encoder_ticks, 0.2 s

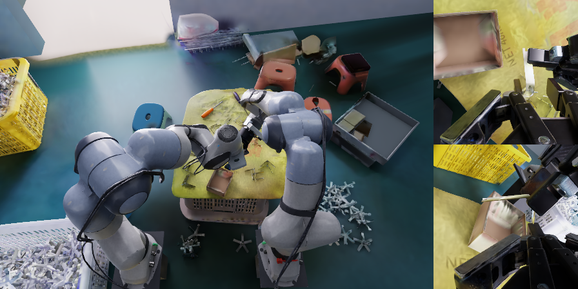R joints 3 40 1 -103 38 78 -20, 387 -105 117, -79 55 -28, 26 70 66, 2. L joints -48 6 -2 -137 9 157 61, 360 -123 147, 21 -15 -97, 85 -46 25, 36. Camera -190 -26 1188, 52 -1 -85, -2 -100 0
2086,2498,2054,871,2482,2932,1817,2,1501,2111,2021,484,2146,3837,2737,36

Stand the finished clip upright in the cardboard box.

2086,2498,2054,871,2482,2932,1817,0,1503,2111,2021,479,2141,3846,2742,22
